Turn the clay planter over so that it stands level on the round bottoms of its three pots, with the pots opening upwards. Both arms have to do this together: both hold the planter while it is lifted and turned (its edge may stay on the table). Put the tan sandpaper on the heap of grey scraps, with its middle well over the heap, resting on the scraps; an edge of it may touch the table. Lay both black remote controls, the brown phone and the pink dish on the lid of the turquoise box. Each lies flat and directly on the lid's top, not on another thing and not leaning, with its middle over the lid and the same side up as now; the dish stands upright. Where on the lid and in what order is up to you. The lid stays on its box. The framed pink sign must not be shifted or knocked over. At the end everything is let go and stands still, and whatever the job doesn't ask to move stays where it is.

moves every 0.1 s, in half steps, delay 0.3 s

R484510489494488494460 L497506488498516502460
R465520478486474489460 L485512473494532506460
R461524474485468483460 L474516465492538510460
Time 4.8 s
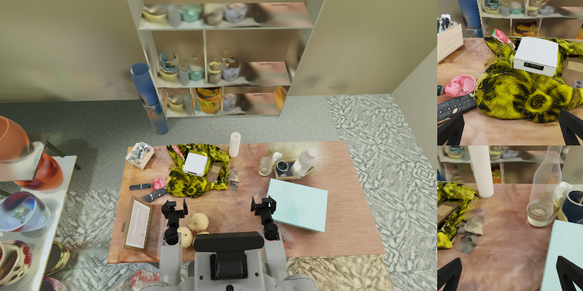C559 R559815352493538592600501507089e566802193 L441815348496538593600498505090e450801188

R469524473487470481476 L464518462491536514460
R467524473489470481492 L480518463491538512474
R467522475489470481500 L484516465491538512491
R469522475491468480500 L480518465491538514500
R473520477493468478500 L475516467493536514500
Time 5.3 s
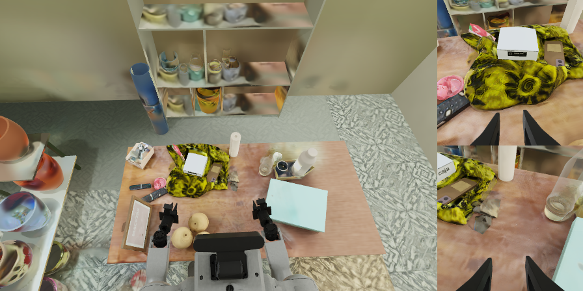C559 R550820346477551583594489532030e581800194 L440817340526543586595501470011e428796185

R475520477497470478500 L477516467493536516500
R475516481499470480500 L481518467493538516500
R475516481499468480500 L481518467493538516500
R477516481501468478500 L477516469495536518500
R479514483505468478500 L479514469497536518500
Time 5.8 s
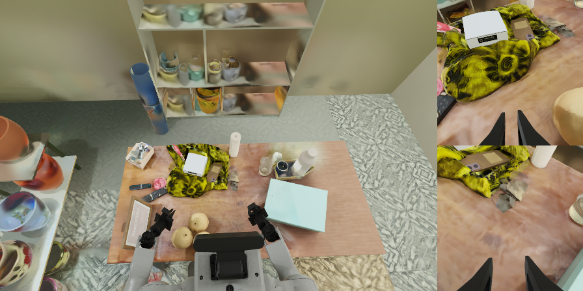C559 R543826339466560573579476557030e600795198 L438821332549552570580507440012e404787185

R479516483505468480500 L481516469497538518500
R479516483505468480500 L479516471497538518500
R483516483507468480500 L479516473499536520500
R483516483509468482500 L481514471501536520500
R483516483511470482500 L485516469501538520500
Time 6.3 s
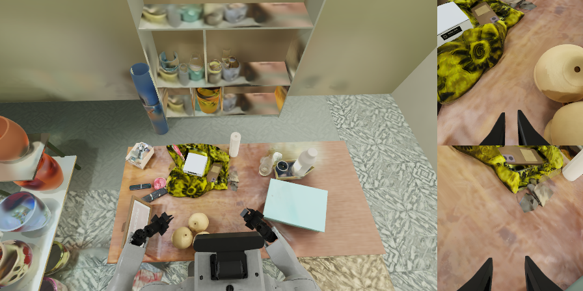C559 R537829334459564565558463573030e614791205 L435825325560560553558513419012e387777190

R483518483511468482500 L485518469501538520500
R483516483511468484500 L483514473503536520500e459464526
R487514485513468485500 L483514473505536518500e465466522
R487514485515468485500 L485514475505536518500
R485516483513468487500 L487516473505536518500
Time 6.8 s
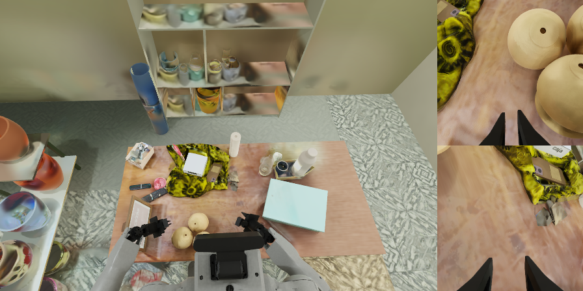C559 R531832329450564558527448581030e626785214 L432829317564570532522523405012e373766196

R487516485513470489500 L487512475507536518500
R487516485514470491500 L485512477509536518500
R487516485516468491500 L485514475511536517500
R487516483516468491500 L487514473511536517500
R489514487516468491500 L487514475511536517500
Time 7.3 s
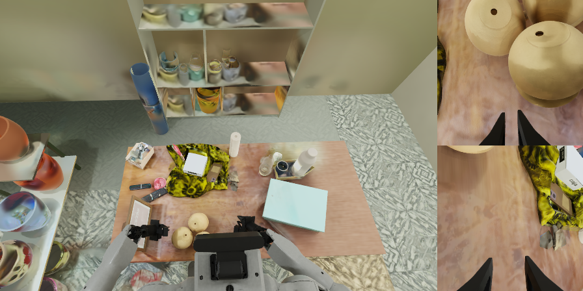C559 R526835324441562551499436577030e633781220 L430833310560578518488530405012e366759202

R489512487516468493500 L489514475511536515500
R491514488516468495500 L491512478513534515500
R491514488516470497500 L491512480515534513500e490482502
R489516485516470497500 L493514476515536513500
R489516485516468497500 L493516476516534511500
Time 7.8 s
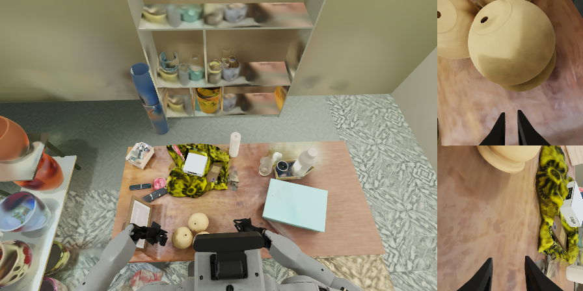C559 R522838319431558542476426562030e637778226 L427837305552585509456536418012e362753205

R489516485516468499500 L495516474518534511500
R490516490516468501500 L493518476518534511500
R491516488516468501500 L495520476518534509500
R489520487516468501500 L497522476518534509500
R490520490514470501500 L497522476518532509500
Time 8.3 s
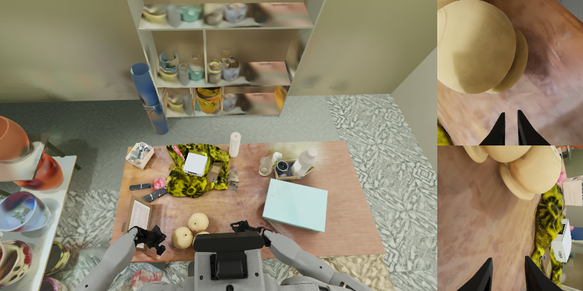C559 R517840315420552530461418541030e638777230 L426842300545589509430541442012e361751204

R494514496508482500500 L501514482510520504500
R496512500506490500500 L503512488504512502500e483476519
R492514496504490500500 L504514492504510500500e481476527
R492518494502490500500 L496512500506512502500
R494516498502492500500 L492508508508508504500
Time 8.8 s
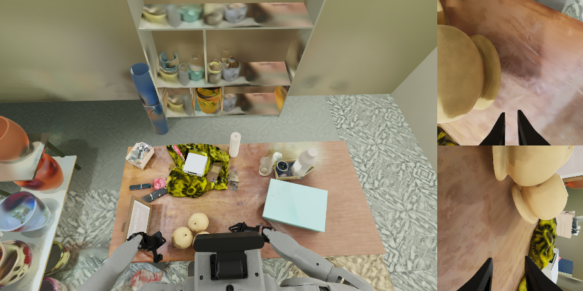C559 R516843312415549519456414525030e638778234 L427847294543590509419543461012e360749203

R494516500504494500500 L500510502506508502500
R492516496504492500500 L504514494504508500500e489486520
R494514494502492500500 L504512496504508500500e485480523
R496508498 L494504500502506502500
R500504502 L487494513
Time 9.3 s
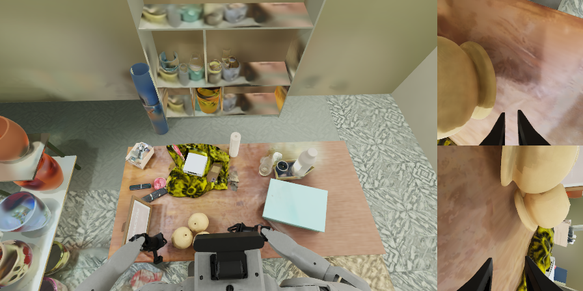C559 R514846311414548515455413520030e637780235 L428850294542590511416543468012e358747206

R500504502 L494494508
R500504502
R502504500
hold
hold
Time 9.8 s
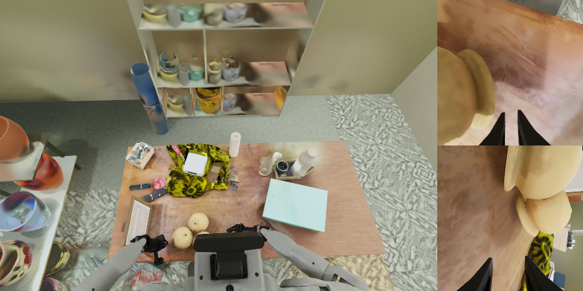C559 R514847311413548514455413519030e636780236 L427851294541590511414543471012e357746208

hold
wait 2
L508522504
L516544507
L525538513502494500500
L535518516502490498500
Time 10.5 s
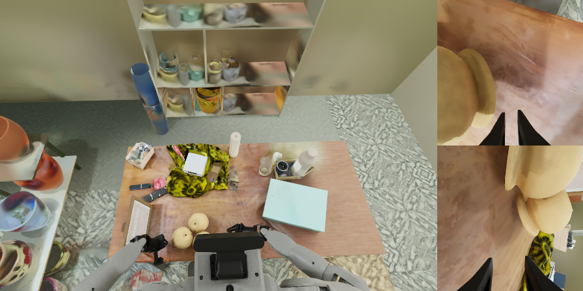C559 R514847311413548514455413519030e636780236 L427854294541591510414542471012e359749207

L544504502502484498500e519526485
L545502484502476500500e517518475
L553496478500474498500
L557498471498474496500
L569496475500472494500
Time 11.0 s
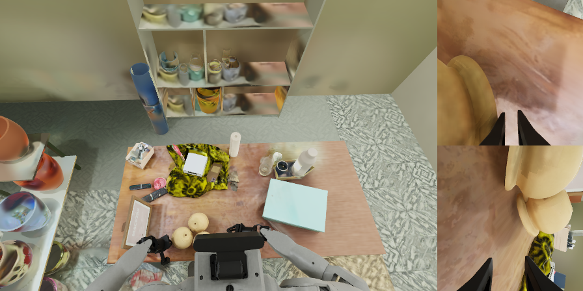C559 R514847311413548514455413519030e636780236 L433858295538591516417541463012e364757204

L573494479500472492500
L573492487500474494500
L568494495500476494500
L534482496515492485507e499486482
L499474488525508475507e454430496
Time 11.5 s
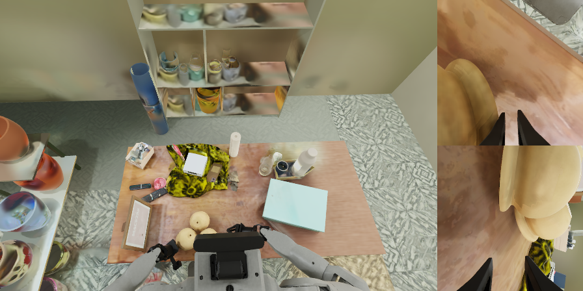C559 R514847311413548514455413519030e636780236 L444860289532592523428539443012e369760195

L472476491529518477508
L460492492523518483505
L478494507521516479505e461456530
L489488524523516479500e468472539
L489492522514512491500
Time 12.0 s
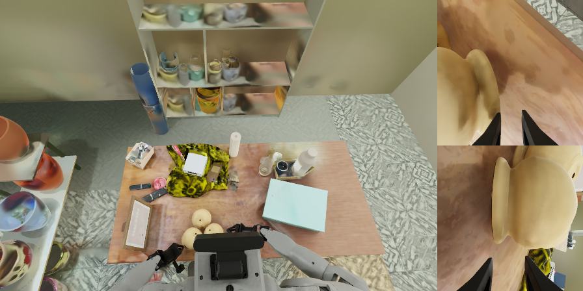C559 R514847311413548514455413519030e636780236 L446855289550578538435562456022e367755193

L483494527514508493500
L491490524517510487500
L495492522517510487500e489496528
L493500512508504494500e485492527
L493496512506504496506
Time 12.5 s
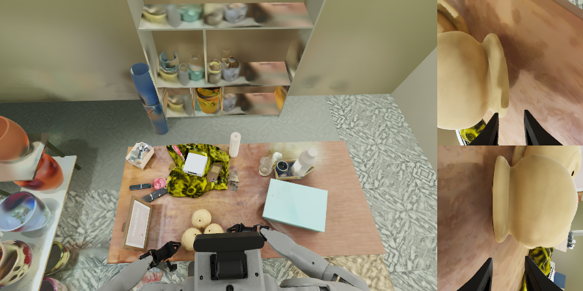C559 R514847311413548514455413519030e636780236 L445851294566561544444579475024e362750199

L491488524510506494506
L495494520510506492500
L495496518510506492500
L497494516510506492500e497504516
L500498508506504494500e495500516
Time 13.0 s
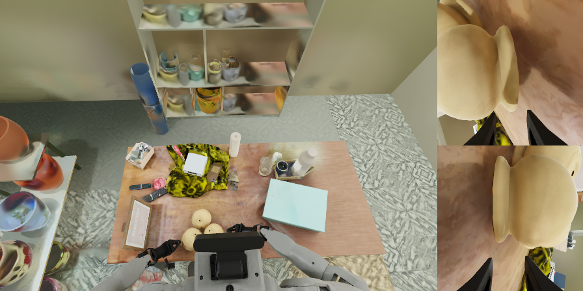C559 R514847311413548514455413519030e636780236 L444850297571554545447583483029e361750202

L498500506
L496498506
L498498506
L500498504
hold
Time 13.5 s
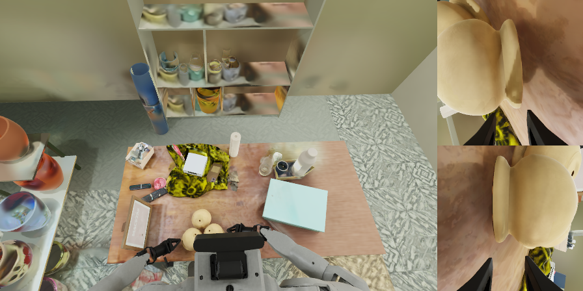C559 R514847311413548514455413519030e635781236 L445850298575549545451586488029e361752204

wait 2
R490516500 L504510506500500502500
R480530497498498500500 L507522512502500506500
R474532495 L509522514
R472524495 L518516505
R476514497 L518512499
R480508495 L516512497
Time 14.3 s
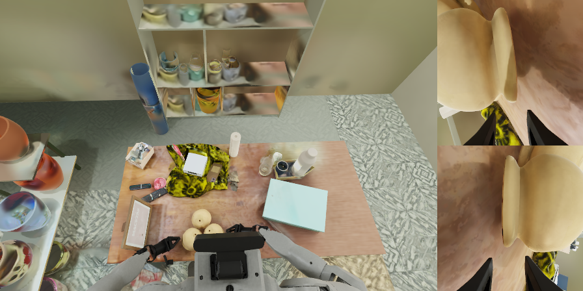C559 R511853310414549512454413519030e633783236 L445852302574550546448585490029e362754204

R476496491500500502495 L518504493498502498495
R474488491498498506495 L520492495498502496495
R474484491498498508492 L518490497498502496492
R474484489498498506492 L520488495498502496492
R471484487498498508492 L520488493498502494492
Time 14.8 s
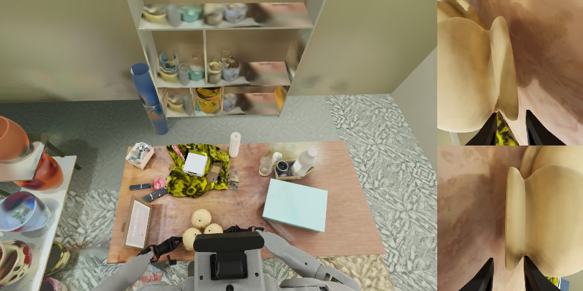C559 R507854309413548512455413519024e630786236 L448853301574550545449585490023e364757204

R475486485498498506492 L520488493500502494493
R473486483498496508493 L522486493500502492495
R469482481498496508495 L526484491500502490495
R463478480498496510495 L530482491500504490506
R459476478497496512506 L534478492500504490500
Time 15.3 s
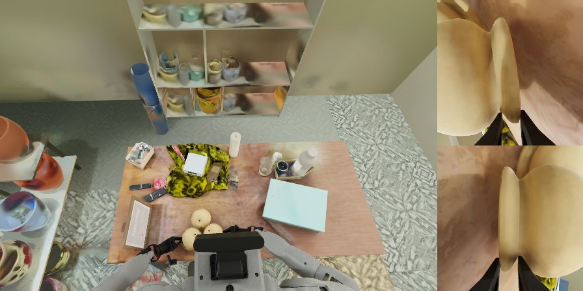C559 R506853309413547512455413519017e629787236 L448853301574551545448585489017e364757204

R459476476497496512500 L534478492500504490500
R461478476497496512500 L532480491500504490500
R461478478498496510500 L533480489500504490500
R461476478498496510500 L534480492500504490500
R461478476497496512500 L535480490500504490500
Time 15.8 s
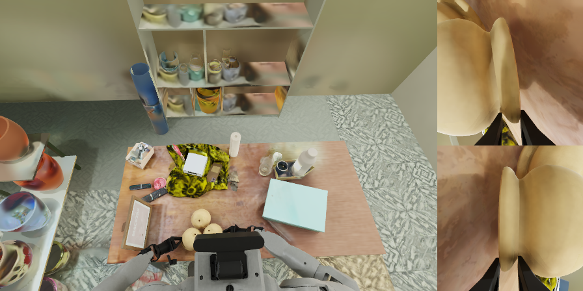C559 R506853309413548511455413519017e629787236 L448853301574551544448585489017e364757204

R463478476497496512500 L535480490501504488500
R461476476497496512500 L534480492501504488500
R461476476497496512500 L534478492500504490500
R463478476497496512500 L534478492500504490500
R463478476497496512500 L534480492500502490500
R461476476497496512500 L535480490500502490500
R461470478489502516500 L534472492495498484500
R459462480481506519500 L536466496491494478500
R459456484475510523500 L538462496487490471500
R461454484475512525500 L540460494485488469500
R463452482473514527500 L542458492481488467500
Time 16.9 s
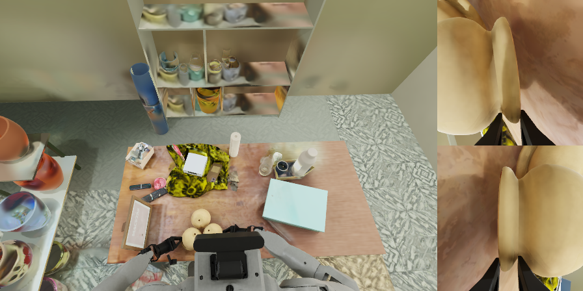C559 R505852310412547512458414527017e629787235 L448853302573550546452586483017e364757203

R463448480469514527500 L543456488477488467500
R463446478467514527500 L542452490478486465500
R463444476467514527500 L542450492478486463500
R465442476467512529500 L542450490476486463500
R465440478469512527500 L542446490476488463500
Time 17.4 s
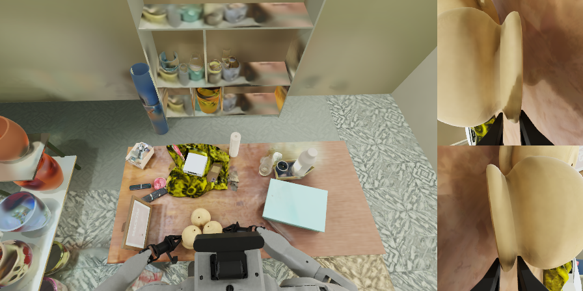C559 R506849312410541516472419551016e628787233 L448849303574546549470588463015e365757202

R467438479469510525500 L542440490478488463500
R469436477469510525500 L540436490478490463500
R471436477471508525500 L540434490478490463500e482474509
R473438477471508523500 L538434492478490463500e477470515
R473434475471508523500 L534430496478490465500
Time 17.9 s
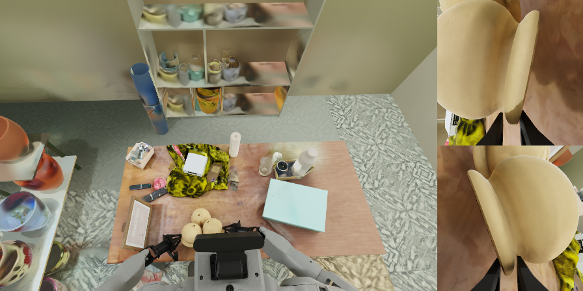C559 R505840313408534521494436577015e629787229 L449842303575540553501579439016e363754201

R473434475469506521506 L532428495478490465500
R477436475469506521500 L530432493477492467500
R479438479471506521500 L528436491475492467506e471456531
R481438483471508521500 L526438493475492469500e468452539
R481440485469506521500 L524442495477494471500
